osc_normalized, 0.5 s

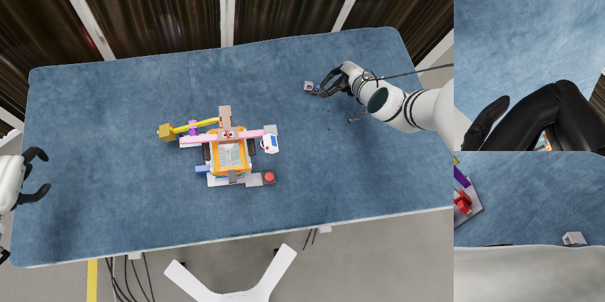R 540 -303 86, 23 76 -61, 81 -50 -30, 34, tips -19 95 112, -35 123 135, -30 86 77, -42 86 60, -61 81 54. L 370 359 179, 32 -46 -83, 91 -9 40, 46, tips 12 89 118, 34 127 143, 31 83 84, 45 84 67, 61 81 58. Camera 147 10 760, 35 -5 -93, -14 -99 0

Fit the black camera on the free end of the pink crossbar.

[0.148, -0.098, -0.123, -0.358, -0.168, 0.221, 0.19, 0.000, 0.000, 0.000, 0.000, 0.000, 0.000, 0.000, 0.000, 0.000, 0.000, 0.000, 0.000, 0.000, 0.000, 0.000, 0.000, 0.000, 0.000, 0.000, 0.000, 0.000, 0.01, 0.000, 0.000, 0.000, 0.000, 0.000, 0.000, 0.000, 0.000, 0.000, 0.000, 0.000, 0.000, 0.000, 0.000, 0.000]
